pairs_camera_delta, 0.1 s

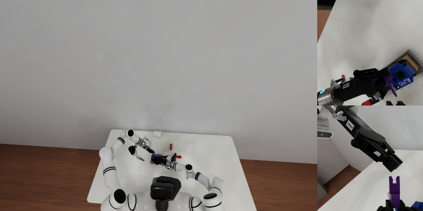R -46 481 1151, -86 -5 51, 51 -19 84, 13. L -51 408 1133, 63 58 52, -48 -23 84, 14. Camera 1338, 0 -66 -75

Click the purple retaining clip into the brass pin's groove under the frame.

R: position x=-9 y=+13 z=-8 rotation rx=-7.3 ry=-5.3 rz=-2.6 grip=-13 | L: position x=+3 y=+10 z=+4 rotation rx=+5.1 ry=+7.4 rz=+0.2 grip=-1
